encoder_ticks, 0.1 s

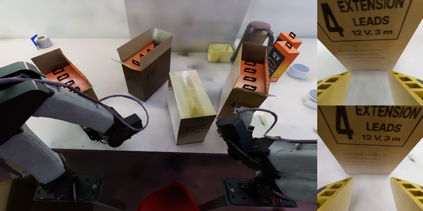R joints 39 63 5 11 52 36, 234 -288 55, 82 -35 -45, -36 -93 8, 59. L joints -48 96 33 -39 -64 -101, 232 272 54, 61 66 -44, 72 -69 -4, 60. Camera -85 3 563, 63 3 -78, 3 -100 -1
2495,2769,2099,2170,2644,2459,59,1496,3143,2426,1606,1325,902,60

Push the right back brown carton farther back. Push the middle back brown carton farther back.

2495,2769,2099,2170,2644,2459,59,1496,3144,2426,1605,1325,900,59
